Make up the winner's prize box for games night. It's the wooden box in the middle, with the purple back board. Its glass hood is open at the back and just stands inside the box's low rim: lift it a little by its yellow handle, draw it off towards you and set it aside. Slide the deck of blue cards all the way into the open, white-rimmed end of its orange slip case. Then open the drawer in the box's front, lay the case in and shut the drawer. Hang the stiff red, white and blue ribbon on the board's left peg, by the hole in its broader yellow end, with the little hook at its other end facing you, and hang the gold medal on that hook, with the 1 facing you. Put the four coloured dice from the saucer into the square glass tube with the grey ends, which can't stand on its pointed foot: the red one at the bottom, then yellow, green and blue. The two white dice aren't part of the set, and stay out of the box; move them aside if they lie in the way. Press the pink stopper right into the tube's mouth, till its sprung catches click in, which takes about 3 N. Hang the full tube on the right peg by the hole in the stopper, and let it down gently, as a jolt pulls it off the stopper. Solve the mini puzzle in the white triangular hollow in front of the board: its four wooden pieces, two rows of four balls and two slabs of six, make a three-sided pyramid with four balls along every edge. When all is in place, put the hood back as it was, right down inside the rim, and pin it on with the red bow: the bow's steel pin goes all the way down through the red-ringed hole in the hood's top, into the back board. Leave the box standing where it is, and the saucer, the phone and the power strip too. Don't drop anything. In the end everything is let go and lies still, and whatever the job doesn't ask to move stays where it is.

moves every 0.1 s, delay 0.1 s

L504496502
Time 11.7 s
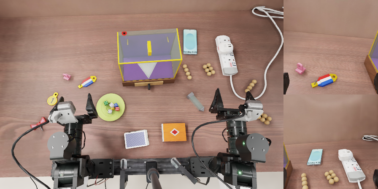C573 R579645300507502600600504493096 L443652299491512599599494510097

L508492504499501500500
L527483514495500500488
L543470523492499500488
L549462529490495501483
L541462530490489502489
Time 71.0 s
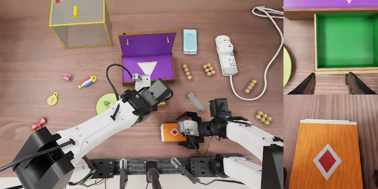C573 R540692271429570501497496600096 L496673305499592539600501499040

R500469513505501493500 L432513524481543508505
R498476510503502486500 L434514523481546506507
R497485509503503481500 L437510526483548504506
R498497506498506473500 L439508526485548502508
R500505504495509467500 L440508526486547501505
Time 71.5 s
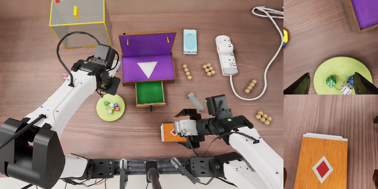C573 R536683271440580500490492599096 L462674318499598517591508459052

R501505508497511464500 L435508527486546501500
R502504511500512463500 L430508528485546501500
R502501515503512463500 L450504519490539500500
R501500516505511464500 L473500509494532499500
R505502514506510471500 L492500499496522499500
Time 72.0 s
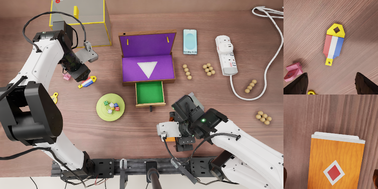C573 R533685268482598494489504599096 L436674329498600502565503424054

R508505510506509478500 L500503499497514498500
R508503509505507487500 L501508496496508498500
R504500510505505493500 L501509496496504497500
R501497511505503496500 L501509496496503497500
R499497510504502497500 L502509496497502497500
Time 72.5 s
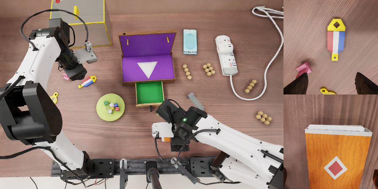C573 R535687268498600496496504600096 L436673329498600502555503417054

R499497509503501498500 L503507497497501497500
R498496508503501498500 L503504497498500497500
R499497506 L503503498
R500499504 L502501500
hold
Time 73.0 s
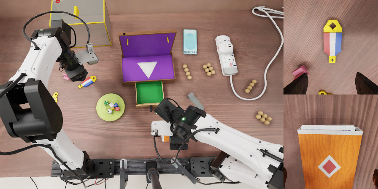C573 R535687270500600499497501600096 L437674329500600500554500416054

hold
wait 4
R502505497
R504510495499500499500
R507513493
R508513492
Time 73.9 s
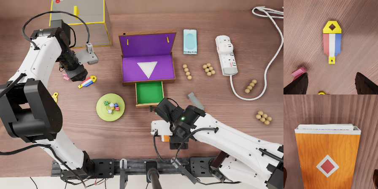C573 R535688270500600499497501600096 L437674329500600500554500416054

R507513493
R504513496
R503514497500500500500
R504512496
R504511496
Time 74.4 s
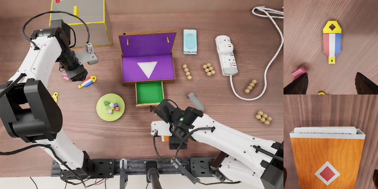C573 R535691270500600500497500600096 L437674329500600500554500416054

R502511497
R503510497
R504507496
R504506496
R504505496
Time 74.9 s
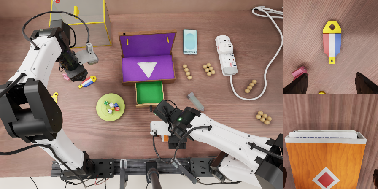C573 R535692271500600500498500600096 L437674329500600500554500416054

R504505496
R504505496
R504505496
R503503497
R501501499
hold
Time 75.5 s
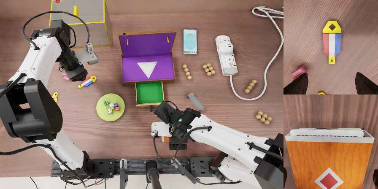C573 R536693270501600499497501600096 L437674329500600500554500416054

hold
R500500500501500500470
R500500500501500500470
R500500500500500500485
R500500500500500500493
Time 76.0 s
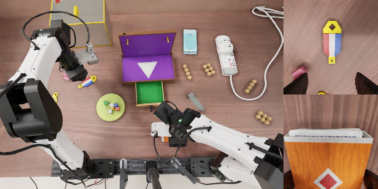C573 R536693270501600500497500600073 L437674329500600500554500416054

R500500500500500500493
R500500500500500500493
R495488505502500503490
R489476509505500506490
R489461510505500507490
R489450510505500506490
R490447512505501506490
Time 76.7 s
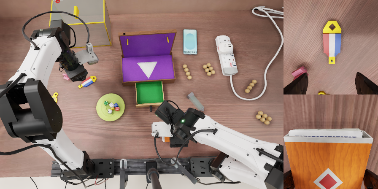C573 R536686270500600501497499600073 L437674329500600500554500416054

R493449514505502505490
R487464526502501503490
R480478538501500501490
R481490536499499500490
R483493534
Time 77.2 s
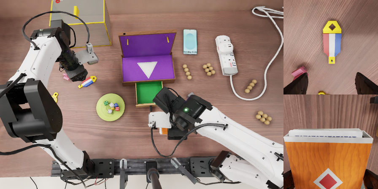C573 R531675278499600501500499600073 L437674329500600500554500416054

R482490537
R478489543501497501490
R478489543501497501490
R479490543501497501490
R480490543501497501490
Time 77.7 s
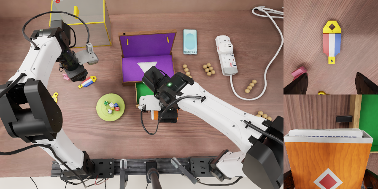C573 R524674291501600500499500600073 L437675329500600500554500416054

R479490543501497501490
R478490542501496501490
R480491539502496502490
R486492529502497502490
R489498523500497501490
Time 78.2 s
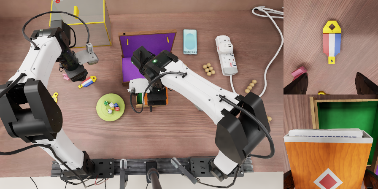C573 R514673307500600500496500600073 L437675329500600500554500416054

R491502519
R491506519499497500490
R495506514
R497505511
R499504509
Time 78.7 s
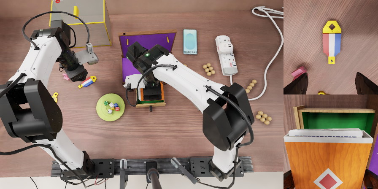C573 R512676310502600497494503600073 L437675329500600500554500416054

R500504508
R501507507
R502509505
R504510503
R504508503
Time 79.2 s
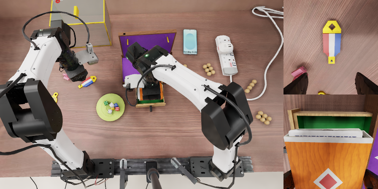C573 R511678312501600499494501600073 L437675329500600500554500416054

R504505503
R503503503
R503503503
R503503504
R503502503
R502501502
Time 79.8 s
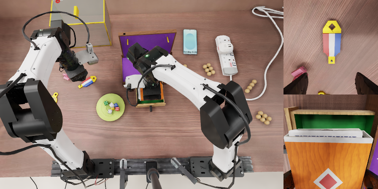C573 R512680312502600498494502600073 L437675329500600500554500416054

hold
hold
hold
R497503499
R496506499
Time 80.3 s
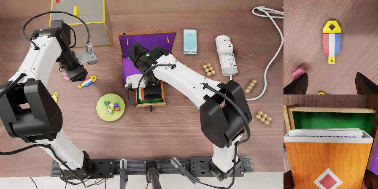C573 R512680313502600499493502600073 L437675329500600500554500416054

R496508498
R497510497499500500490
R497510497
R498510497499499501490
R498508496
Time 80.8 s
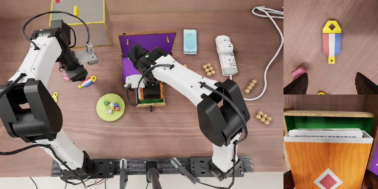C573 R511683314501600500493500600073 L437675329500600500554500416054

R498505496
R498503496
R498502497
R498501496
R498501496
R499501497
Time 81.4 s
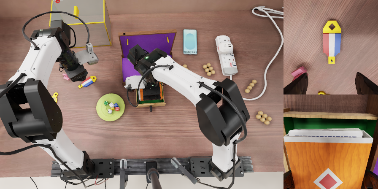C573 R511684313500600499493501600073 L437675329500600500554500416054

hold
hold
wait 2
R500503500
R500505500
R500507500
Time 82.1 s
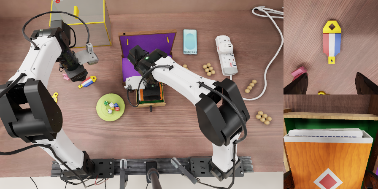C573 R511685313500600499493501600073 L437675329500600500554500416054

R500509500
R500510500
R500510500
R500509500
R500508500
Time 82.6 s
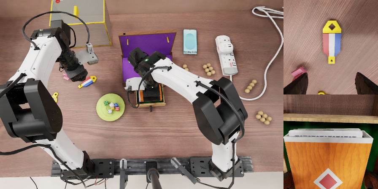C573 R511688313500600499492501600073 L437675329500600500554500416054

R501508499
R501508499
R500506500
R500503500
hold
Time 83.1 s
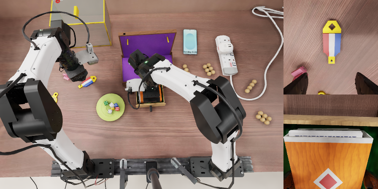C573 R511691313500600498492502600073 L437675329500600500554500416054

hold
hold
R500501500500501500514
R500501500500501500506
hold
hold
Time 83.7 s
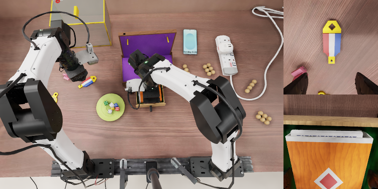C573 R511691313500600498492502600080 L437675329500600500554500416054

hold
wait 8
R496483505503500502500
R492466510506500504500
R492457510507500504500
R492450511507500505500
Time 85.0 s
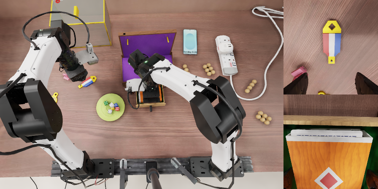C573 R511689313500600498493502600080 L437675329500600500554500416054

R497456496506501504485
R501465481504503503485
R502474466503505503468
R500482457503507503474
R498485469503507503487
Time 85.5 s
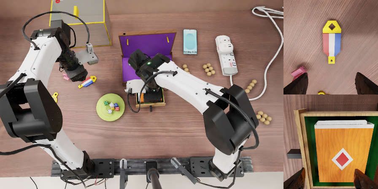C573 R512682303499600499497501600041 L437675329500600500554500416054

R497484471504508504473
R498484469504509504474
R499485470503507504488
R497492475503507503485
R498501478502507502485
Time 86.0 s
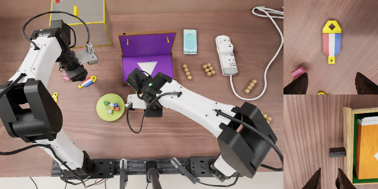C573 R512681291498600500505500600002 L437675329500600500554500416054

R500511484501506501500
R500512493501504501500
R500510500
R500510501501501500500
R501511501
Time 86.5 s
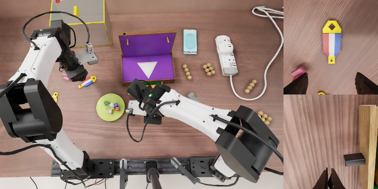C573 R513687287498600500510500599000 L437675329500600500554500416054

R500511501
R500508501
R500507501
R500507501
R500507501
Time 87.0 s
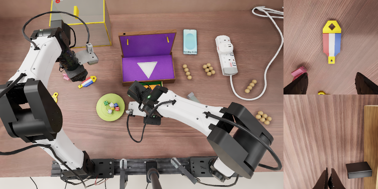C573 R512692287498600499510501599000 L437675329500600500554500416054

R501506501
R500502501
hold
hold
R500498501
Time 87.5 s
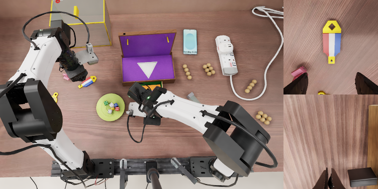C573 R513694287499600499510501599000 L437675329500600500554500416054

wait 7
R495495506
R491491512501499502500
R489491521501499503500
R491494526
R496498530
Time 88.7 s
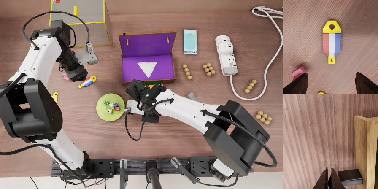C573 R510691291497600502511499599000 L437675329500600500554500416054

R498499533
R497498537
R497498538
R497498538
R497498536
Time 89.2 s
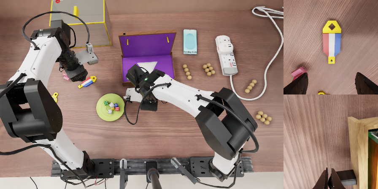C573 R509692303497600500511500599000 L437675329500600500554500416054

R497498528
R498499524
R498499522501498500500
R498499523
R498499518
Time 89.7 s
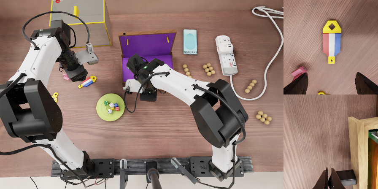C573 R509692311497600500511500599000 L437675329500600500554500416054

R499499517
R499499516
R500499516
R502502513
R503504511500499499500
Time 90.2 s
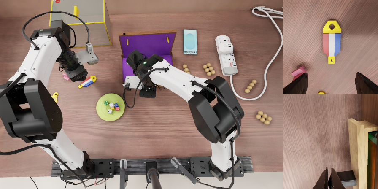C573 R508691314497600501510500599000 L437675329500600500554500416054

R505507509
R505506509
R504504508
R503503507
R503503507
